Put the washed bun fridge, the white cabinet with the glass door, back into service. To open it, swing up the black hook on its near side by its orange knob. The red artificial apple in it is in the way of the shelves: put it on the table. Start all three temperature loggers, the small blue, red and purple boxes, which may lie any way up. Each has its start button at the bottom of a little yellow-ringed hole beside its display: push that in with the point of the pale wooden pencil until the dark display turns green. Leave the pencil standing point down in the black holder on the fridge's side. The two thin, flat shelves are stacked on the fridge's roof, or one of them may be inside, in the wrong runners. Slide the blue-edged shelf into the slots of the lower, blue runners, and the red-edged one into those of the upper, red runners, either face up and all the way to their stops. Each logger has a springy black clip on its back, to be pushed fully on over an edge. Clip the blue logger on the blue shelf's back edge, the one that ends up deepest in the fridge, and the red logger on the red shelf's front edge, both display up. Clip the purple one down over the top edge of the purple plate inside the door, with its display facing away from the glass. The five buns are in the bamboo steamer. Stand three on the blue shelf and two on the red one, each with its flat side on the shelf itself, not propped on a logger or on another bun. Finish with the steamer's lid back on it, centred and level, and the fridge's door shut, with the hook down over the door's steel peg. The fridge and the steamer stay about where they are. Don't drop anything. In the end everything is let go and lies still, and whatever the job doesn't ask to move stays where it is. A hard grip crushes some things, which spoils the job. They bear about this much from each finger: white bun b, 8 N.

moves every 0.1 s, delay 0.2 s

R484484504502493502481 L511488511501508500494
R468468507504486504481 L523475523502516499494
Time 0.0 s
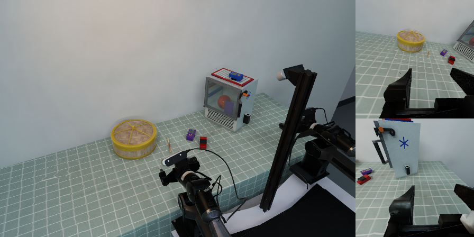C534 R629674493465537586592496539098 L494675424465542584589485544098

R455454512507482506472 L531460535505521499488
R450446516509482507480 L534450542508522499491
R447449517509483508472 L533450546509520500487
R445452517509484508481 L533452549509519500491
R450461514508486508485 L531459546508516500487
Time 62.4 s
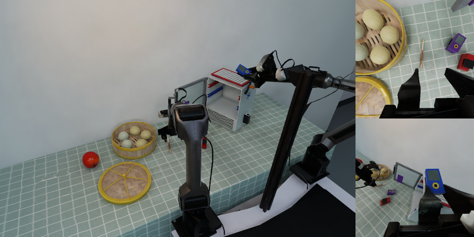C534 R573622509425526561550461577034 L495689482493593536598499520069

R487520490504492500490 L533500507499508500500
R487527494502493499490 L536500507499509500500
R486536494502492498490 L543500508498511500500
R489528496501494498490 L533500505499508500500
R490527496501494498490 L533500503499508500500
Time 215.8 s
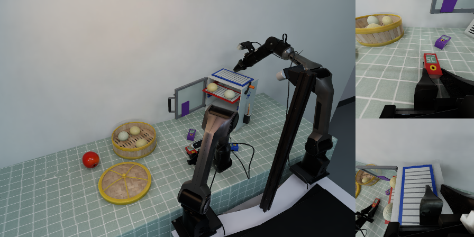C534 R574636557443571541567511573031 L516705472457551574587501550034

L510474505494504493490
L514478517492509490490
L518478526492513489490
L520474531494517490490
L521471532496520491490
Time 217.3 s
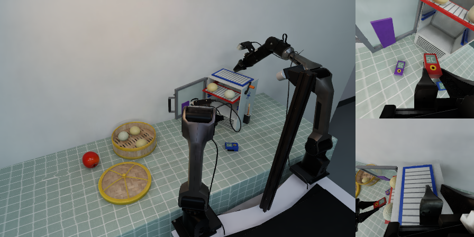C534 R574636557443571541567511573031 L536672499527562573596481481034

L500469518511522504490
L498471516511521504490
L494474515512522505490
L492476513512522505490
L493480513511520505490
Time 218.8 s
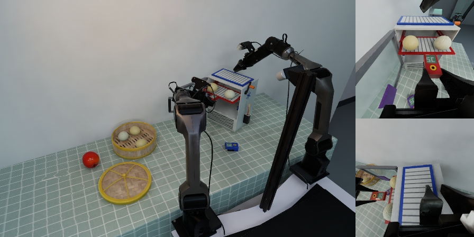C534 R574636557443571541567511573031 L536656514561549562571499430034

L500495504
L500495504
L500495504
L499495503
L499496502
L500497501
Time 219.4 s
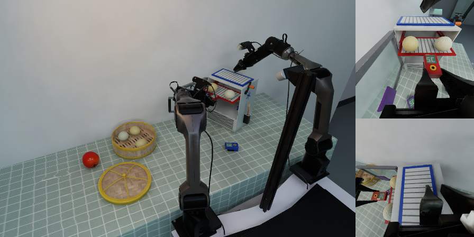C534 R574636557443571541567511573031 L536656515560549563572500431034

L500497500
L501497500
L501497500
L500497500
L500497500
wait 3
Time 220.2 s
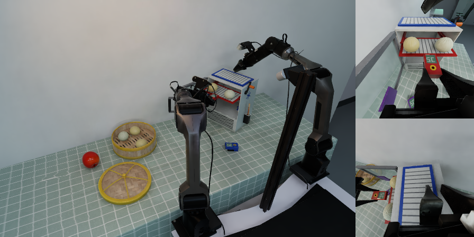C534 R574636557443571541567511573031 L536655515560549563573500431034

hold
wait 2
L501501500501500499490
L501502501502500498490
L502503501
L502506500502500499490
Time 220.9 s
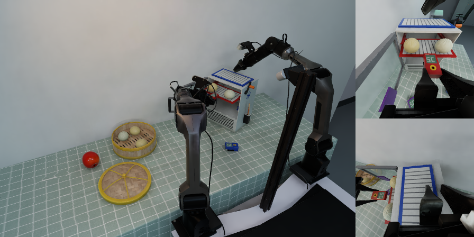C534 R574636557443571541567511573031 L537654516561547564573500432034

L503508500501499500490
L505508501500498500490
L506506502499497500490
L507505503
L507505503499497500490
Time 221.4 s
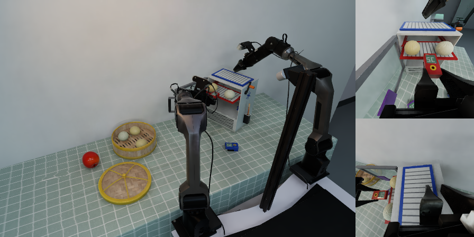C534 R574636557443571541567511573031 L538654517559544567575501434034

L507505503499497500490
L506504504499496500490
L506505504498496500490
L506505504498496500490
L508505504499497500490
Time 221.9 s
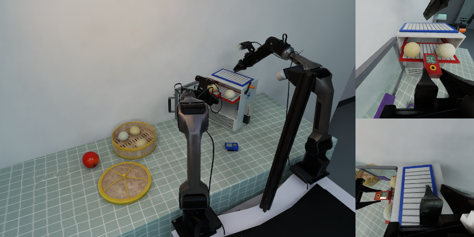C534 R574636557443571541567511573031 L540654519556544570578500437034

L507505502
L505505501
L504505500
L503505500
L503505499
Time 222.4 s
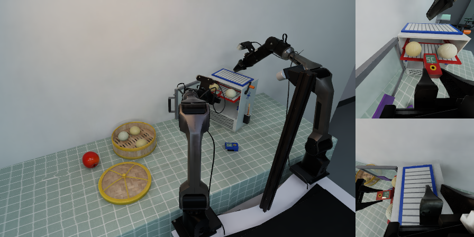C534 R574636557443571541567511573031 L541654520554544572580501440034

L503505499
L503505499
L503505499
L502504499
L501504500
L500504500
L500504500
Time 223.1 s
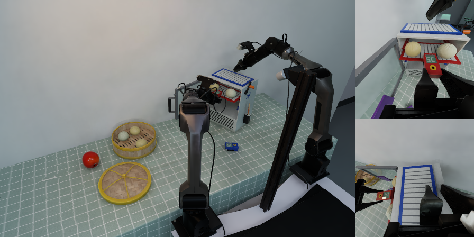C534 R574636557443571541567511573031 L542654520554544572580501439034

L499502500
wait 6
L500499500
L501499501
L502499502500499501490
L502499503
L503498504500498501490
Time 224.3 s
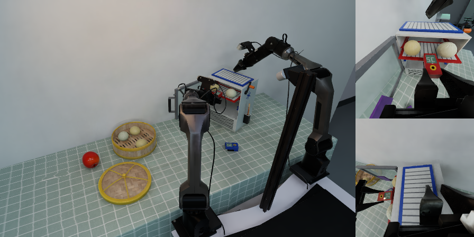C534 R574636557443571541567511573031 L542655520554545571579500439034

L505497505501498500490
L505497506501497500490
L505497507502497500490
L504497506
L502497505
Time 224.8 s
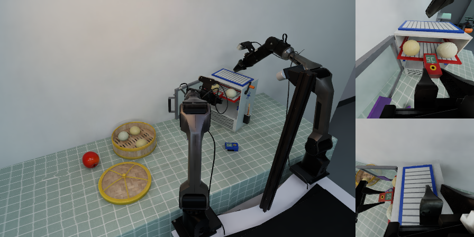C534 R574636557443571541567511573031 L544656520553545572580500441034

L501497504
L501497503
L501497503
L501497504
L501497503
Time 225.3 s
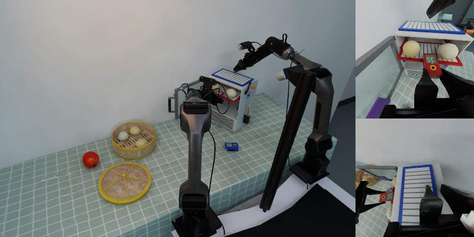C534 R574636557443571541567511573031 L544656521552545572581499442034

L500498502
L500498501
L500498501
L500498500
L500498500
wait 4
L501498504499503501490
L502497509499506502490
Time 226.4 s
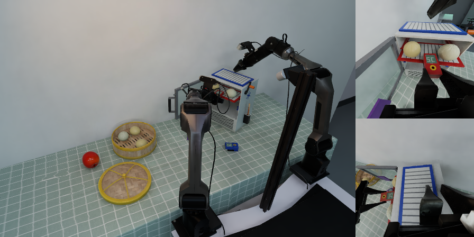C534 R574636557443571541567511573031 L544655522552545573581500442034

L503498511498507503490
L505499510497509503490
L508499508497507501490
L511499507497504501490
L511499508
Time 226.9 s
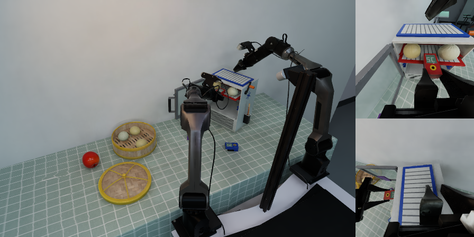C534 R574636557443571541567511573031 L547654527556547568576502435034

L512499509
L513499509
L513499508
L512498508
L512498509
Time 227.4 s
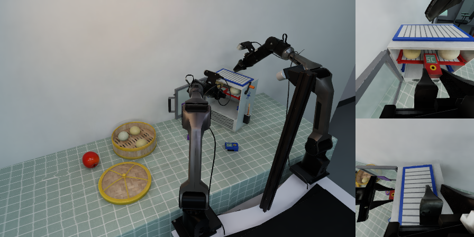C534 R574636557443571541567511573031 L551654531557548567575502434034

L512497509
L512498509
L509498505
L508498504
L508497504
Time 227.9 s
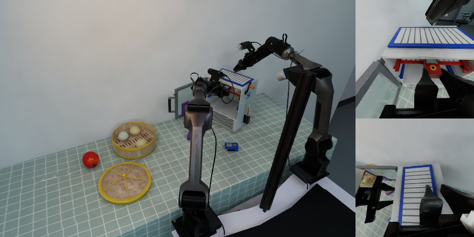C534 R574636557443571541567511573031 L555655535557549566575501434034

L510496505
L510497505
L509496505
L509496505
L507497504
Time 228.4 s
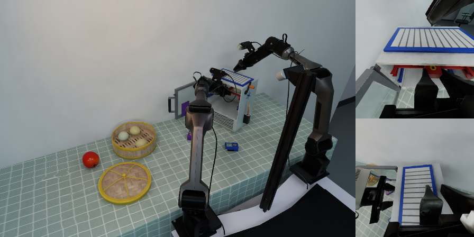C534 R574636557443571541567511573031 L558655538557549566575501434034

L506496503
L506497503
L506497503
L506497503
L506497503
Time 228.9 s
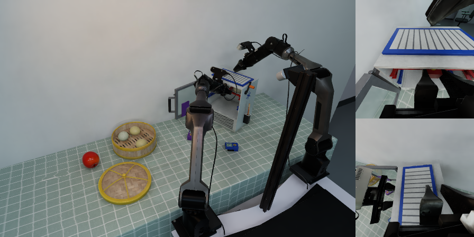C534 R574636557443571541567511573031 L558654538557551565575501433034

L506497503
L506497503
L506497503
L506497503
L506497503
L506497503
L506497503
L506497503
L503497502
L501498501
L501498501
L501498502
L502497502
L502497502
L501497502502499498527
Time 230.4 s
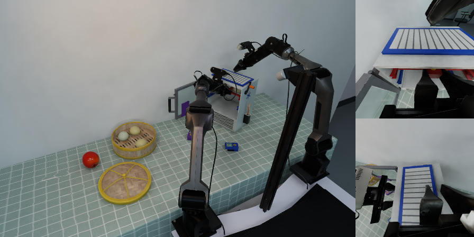C534 R574636557443571541567511573031 L558655538557550565574501433034

L501497502502499498527
L501497501501498499523
L499503499
L498506498
L497507498
